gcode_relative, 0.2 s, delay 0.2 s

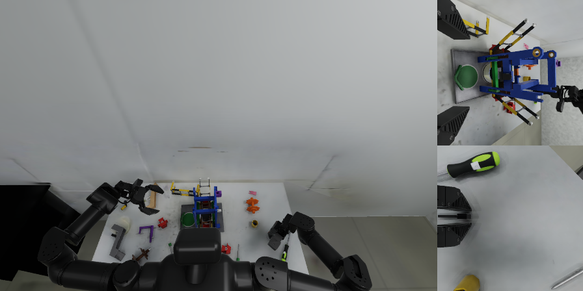R 237 -421 25, 0 1 -100, 69 72 0, 21. L 383 224 216, -3 -82 -57, -100 4 0, 107. Camera -91 -56 1232, 67 -3 -74, -2 -100 2

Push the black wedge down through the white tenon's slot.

T1 G91 G1 X-0.5 Y0.7 Z0.7 A0.1 B0.0 C0.1 S20.8
T2 G91 G1 X0.0 Y0.0 Z0.0 A0.0 B0.0 C0.0 S106.0
